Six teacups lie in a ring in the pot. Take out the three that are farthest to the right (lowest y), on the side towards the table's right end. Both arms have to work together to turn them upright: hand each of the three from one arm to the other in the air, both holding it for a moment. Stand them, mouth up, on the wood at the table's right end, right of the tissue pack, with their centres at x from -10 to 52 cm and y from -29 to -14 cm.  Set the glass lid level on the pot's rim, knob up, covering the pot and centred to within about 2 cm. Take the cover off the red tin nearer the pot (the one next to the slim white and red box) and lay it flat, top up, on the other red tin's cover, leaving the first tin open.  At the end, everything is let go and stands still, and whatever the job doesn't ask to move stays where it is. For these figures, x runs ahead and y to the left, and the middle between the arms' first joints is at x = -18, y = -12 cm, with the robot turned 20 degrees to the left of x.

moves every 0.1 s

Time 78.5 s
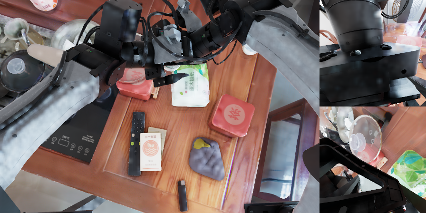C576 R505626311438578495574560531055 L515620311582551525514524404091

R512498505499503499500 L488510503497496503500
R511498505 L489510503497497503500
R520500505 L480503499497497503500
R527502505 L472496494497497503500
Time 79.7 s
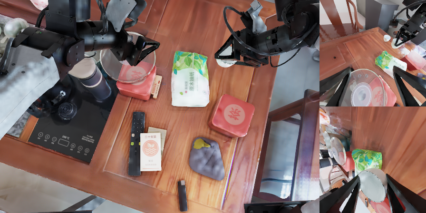C576 R545634318441580512580559503056 L491615326571555544562480424091

R540525519505518497500 L465518530464463489500
R530529520504516496500 L465519528464463489500
R518524519504512496500 L464519525464463489500
R513524518503509496500 L464519523464462489500
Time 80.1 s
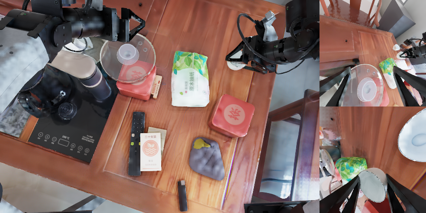C576 R554644321445581520581558491056 L480617335562561549578452460091

R508518513502506497500 L463522520464462490500
R507512509501505497500 L463524516463462490500
R505504507502503497500 L463526511463463490500
R504501506502502497500 L464527508462463490500
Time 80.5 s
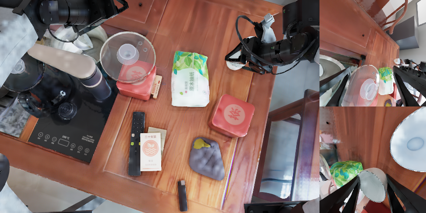C576 R555647323446581522581557488056 L469620342552570549578437507091

R504501505502502497500 L464530504462463490500
R504501504501502498500 L465531500462463491500
R503501503 L467534492461463491500
R502501501 L468534488461463491500
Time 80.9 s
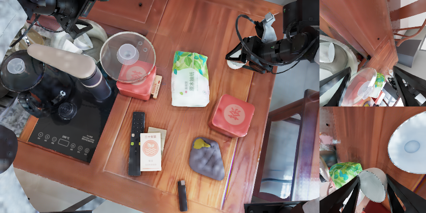C576 R556648324447582523582556488056 L458624345545579542559438552091

L471535481461463491500
L473536477461463492500
L477536471463467493500
L481534470466470494500
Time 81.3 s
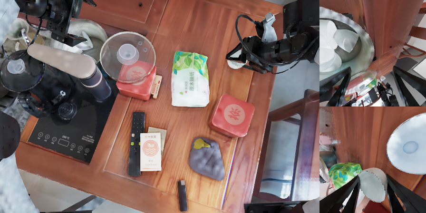C576 R556648324448582524582556488056 L450631341541586530530456584091

L488527475475479497500
L493521483483487499500
L497518488489493501500
L498517490491497502500
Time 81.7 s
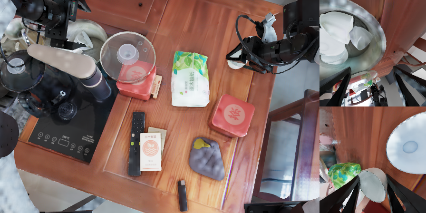C576 R556648324448582524582556487056 L449633338541588526517465592091

L498517491492498502500
L498517491493499502500
L499514493494499502500
L499510495496500501500
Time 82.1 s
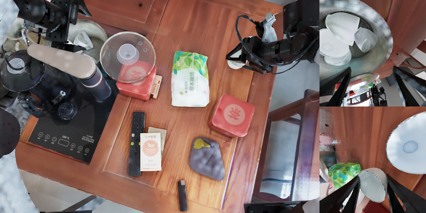C576 R556648324448582524582556487056 L448636336539589522516470594091

L500506496
L501503498
hold
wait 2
R499500500 L500501497497499500500
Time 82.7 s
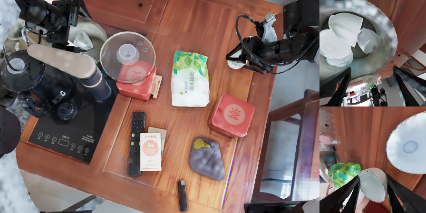C576 R556648324448582524582556487056 L448637336539590520516472595091

R499501500 L500503494493498499500
L500503493492497499500
R499502501 L500501493491496499500
R499503501 L500498491490496498500
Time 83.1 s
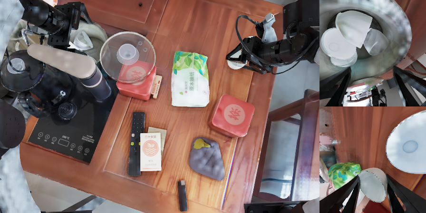C576 R556648324448582524582556487056 L448639334539591513514480597091

R499503501 L500496493491496498500
R499504501 L500498491491496498500
R499504501 L500500488489495497500
R499505501 L500499489490495497500
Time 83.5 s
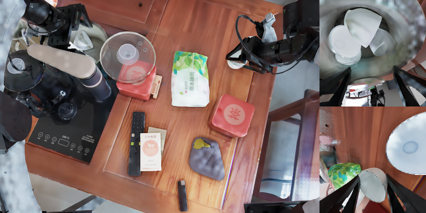C576 R556648324448582524582556488056 L448640332539592507511488599091

R499506500 L500500491492496497500
R499506500 L499501491494497497500
R499506500 L498500493495497498500
R499506501 L498502494497498498500
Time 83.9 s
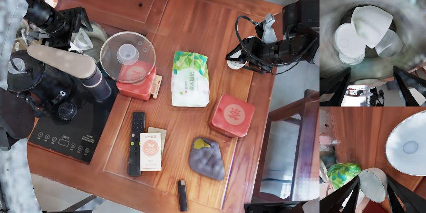C576 R556649324448582524582556488056 L448642330540592502509494599091

R499506501 L498504495498498498500
R499507500 L498504496498498498500
R499506500 L498498501502498498500
R499505500 L501496503503499498500
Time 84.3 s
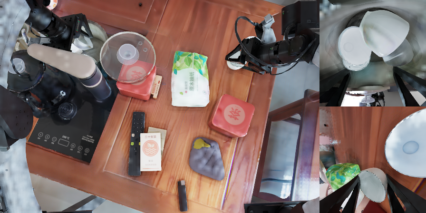C576 R556649324448582524582556488056 L447645327540592499508498600091

R500500500 L500500500500500500500
L500500500
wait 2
R500502500 L501500503
R500503500 L502501505
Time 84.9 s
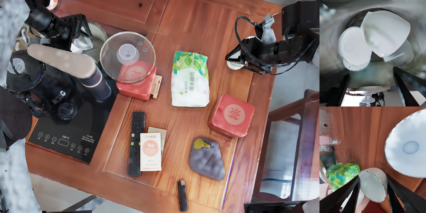C576 R556649324448582524582556488056 L447645328540592499508498600091

R499504500 L503501507
R499505500 L503502508
R499506500 L503502509501500500495
R499507500 L504503509501500500495
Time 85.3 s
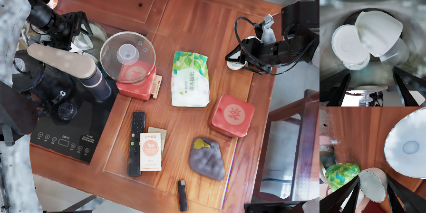C576 R556650324448582524582556487056 L447645329540592499507498600089

R499507500 L504503508502500500492
R499508500 L505503508503500500495
R499507500 L504503506
R499505501 L503504507
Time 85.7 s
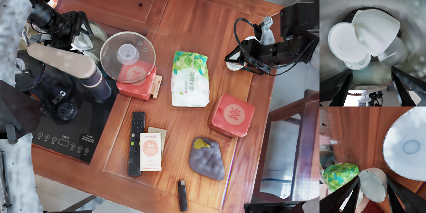C576 R556651324448582524582556487056 L447645330540592499507498600083

R499504501 L504504506
R499503501 L504504506
R499503501 L503504506
R499503500 L504504506
